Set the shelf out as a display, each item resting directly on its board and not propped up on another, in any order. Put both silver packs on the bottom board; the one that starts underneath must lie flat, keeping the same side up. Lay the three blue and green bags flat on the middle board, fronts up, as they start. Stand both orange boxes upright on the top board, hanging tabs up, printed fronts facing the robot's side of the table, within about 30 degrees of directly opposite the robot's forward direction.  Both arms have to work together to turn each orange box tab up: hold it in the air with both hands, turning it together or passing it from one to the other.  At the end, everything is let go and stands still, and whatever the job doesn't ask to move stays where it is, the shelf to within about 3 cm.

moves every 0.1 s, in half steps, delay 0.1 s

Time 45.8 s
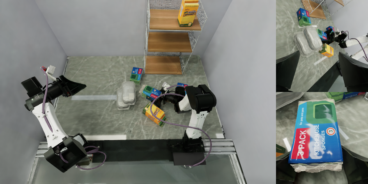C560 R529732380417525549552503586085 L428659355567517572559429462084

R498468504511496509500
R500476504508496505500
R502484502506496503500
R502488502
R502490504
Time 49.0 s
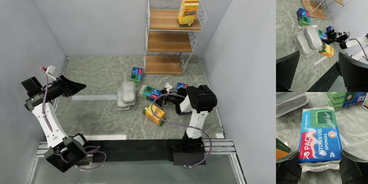C560 R530727379415519549550500587066 L428659355567517572559429462084

R500468500
R500510496488500501490
R500530496484502500490
R500524500486502501490
R500524500488502501490
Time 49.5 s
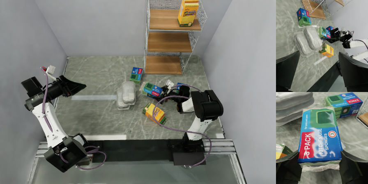C560 R530718379414516549549497587066 L428659355567517572559429462084

R500520500490502499490
R500510502494502499490
R500500504
R499496506
R499494508
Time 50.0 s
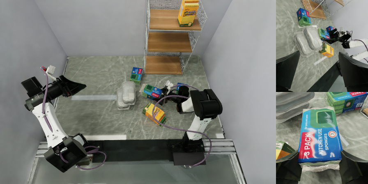C560 R530722378415519548549501587066 L428659355567517572559429462084

R501494508
R501494508
R500496504
hold
hold
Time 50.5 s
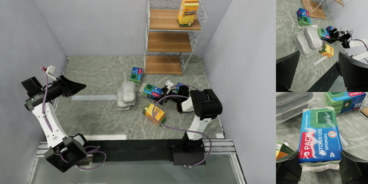C560 R530721379415519549550501586066 L428659355567517572559429462084

hold
hold
R502450502502512502490
R504402502504524502490
R517372510506538503490
R529370511506546503490
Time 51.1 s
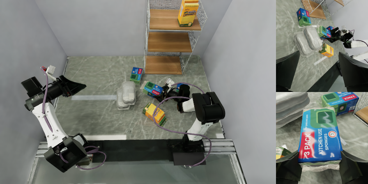C560 R531713380418517555556499583066 L428659355567517572559429462084

R548414517496554504490
R564448525485558505490
R569452531487560505490
R573440534494562503490
R575428536498562504490
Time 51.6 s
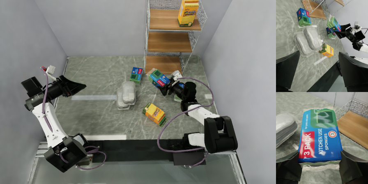C560 R539692384438511577577497563065 L428659355567517572559429462084

R577424536500562504490
R577424534500562504490
R577426532500564504490
R577424530500564504490
R579420530502564504490
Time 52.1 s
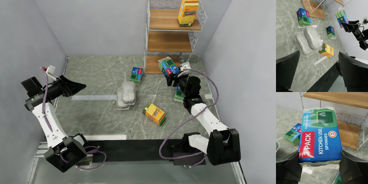C560 R551676391468508594595497532065 L428659355567517572559429462084

R581418529504564504490
R584418527504564502490
R576432538504558502490
R569448553500554502490
R551478572498540502490
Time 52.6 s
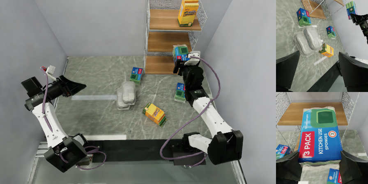C560 R564658397502502600600499498065 L428659355567517572559429462084

R536496582496526502490
R527502585498516500490
R519498588502510500490
R519488590506508501490
R515482592508504501490
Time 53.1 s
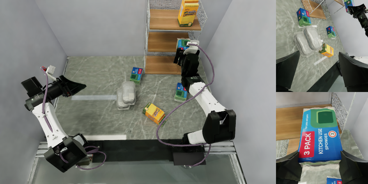C560 R568659414515508599599498485065 L428659355567517572559429462084

R511476571510502501490
R509478571512500501490
R504482575512500501490
R502482575512500501490
R502490573510498501490
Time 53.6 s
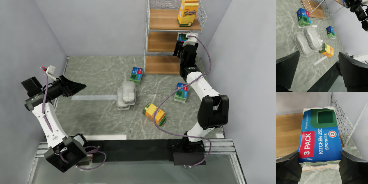C560 R570660428518508598598498482065 L428659355567517572559429462084

R504494561508498501490
R504486555510498501490
R503484549510498501490
R500484534510498501490
R499486528510498501490
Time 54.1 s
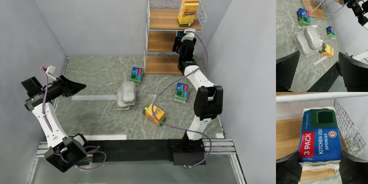C560 R571663439518508598598498482065 L428659355567517572559429462084

R501488524510498501490
R501488524510498501490
R501490526510498501490
R501490524510498501490
R501488524510498501490
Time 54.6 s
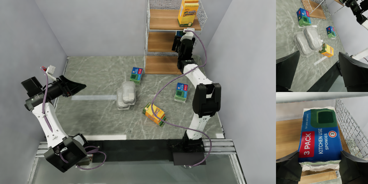C560 R571664442518508598598498482065 L428659355567517572559429462084

R502488520510498501490
R502486516510498501521
R503486512508500501521
R503486510508500501518
R503486510508500501500
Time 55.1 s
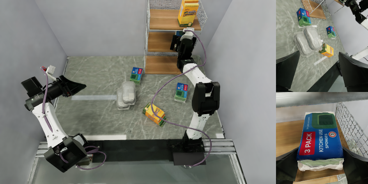C560 R571665444517507598598498483084 L428659355567517572559429462084

R501490508506498501500
R501492506
R502492504
R500494502
R498496502
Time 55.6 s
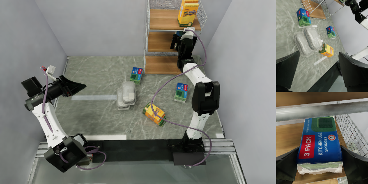C560 R571663445517505598599499483085 L428659355567517572559429462084

hold
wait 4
R495500469
R490498441
R489498431
R489484410
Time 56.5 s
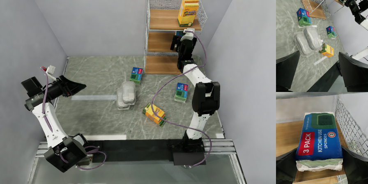C560 R571666443517506598599498483085 L428659355567517572559429462084

R482464404508502501500
R479470407508502501500
R482480406504502498500
R486492406500502498500
R486508400496500498500
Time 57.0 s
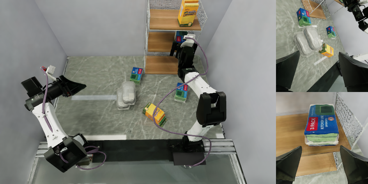C560 R567663428515505599599499485085 L428659355567517572559429462084

R478520401485494492500
R472534403475486489500
R476542421471486487500
R470562418463482484500
R467578416456478479500
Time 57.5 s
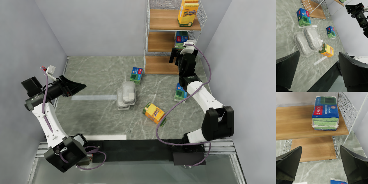C560 R563661413510508599599497490085 L428659355567517572559429462084

R466580422458478480500
R465578414456476479500
R465580410454474477500
R470576416458476480500
R469578410456474477500
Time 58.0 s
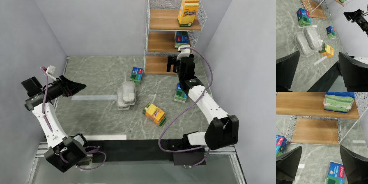C560 R557668402499526597599490504085 L428659355567517572559429462084

R470582406454474477500
R473576413458476480500
R472574407456474479500
R472572403456472477500
R477562413462476480500
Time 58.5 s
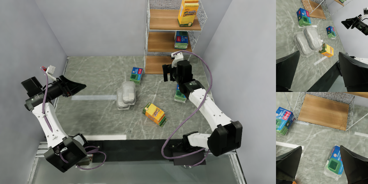C560 R550677390489545588597485520085 L428659355567517572559429462084

R473558409462474480500
R476554407460472480500
R479544415466476480500
R477542409466474480500
R476544405464472480500
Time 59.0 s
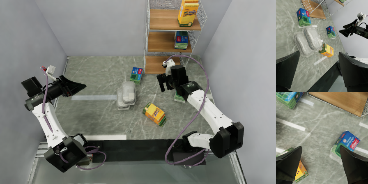C560 R544686377481564575591484537085 L428659355567517572559429462084

R481538414468474481500
R481540412466474480500
R481542408464474480500
R485542416466476480500
R485548412462474480500
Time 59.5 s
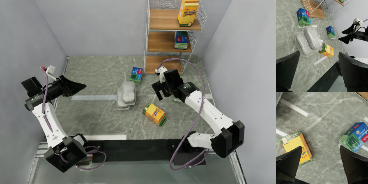C560 R537691365476576560584485552085 L428659355567517572559429462084

R483552408458474478500
R487546414464476480500
R485552412460474480500
R489554414462476480500
R492552425464480480500
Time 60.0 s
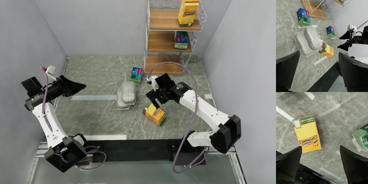C560 R531698353475588541574490567085 L428659355567517572559429462084

R496554441468482483500
R504552460473486485500
R507550473477488488500
R508546477481488488500
R510542479483488490500
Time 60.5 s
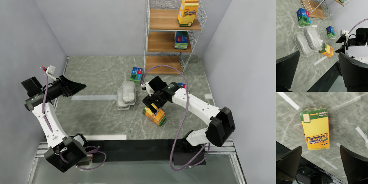C560 R528706348478594526568496573085 L428659355567517572559429462084

R510538479487488491500
R510536479487488491500
R512536479487488491500
R514538479487488489500
R514538477487488489500
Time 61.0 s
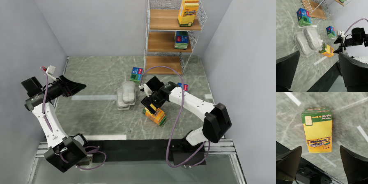C560 R526710348478595521566498575085 L428659355567517572559429462084

R516532478489490491500
R519526476489492491500
R521522476491492491500
R521520474491492491500
R521520476491492491500
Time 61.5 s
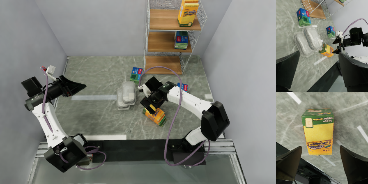C560 R525712348478596520564499577085 L428659355567517572559429462084

R521520474491494491500
R518518478491494491500
R516512482493496493500
R511506487494498495500
R509504491
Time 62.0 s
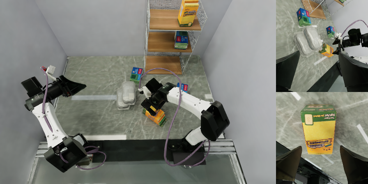C560 R527714346480597517562499578085 L428659355567517572559429462084

R505500492
R502500496
hold
hold
hold
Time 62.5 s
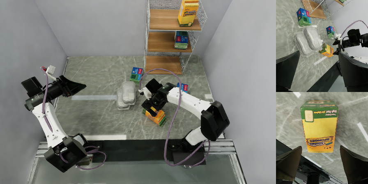C560 R528714345481597515562500579085 L428659355567517572559429462084

R494514503
R489530507
R487544509502504500500
R482550516504504502500
R478548522506506505500
R473546525507506507500
R471546523507504507500
